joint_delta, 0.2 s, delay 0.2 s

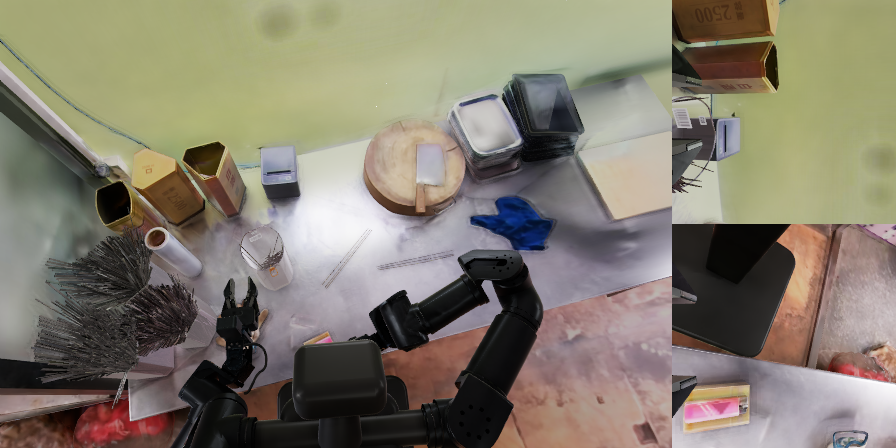R joints -87 -40 122 -146 -56 44 2, 144 -24 153, -19 46 -87, 93 37 0, 55. L joints 47 36 5 -161 34 23 38, 348 235 343, 99 4 -14, 4 -100 0, 40. Camera 64 -11 1373, 39 -1 -92, -7 -100 -2

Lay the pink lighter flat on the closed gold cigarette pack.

R488482506480499503499501 L500500500500500500500501
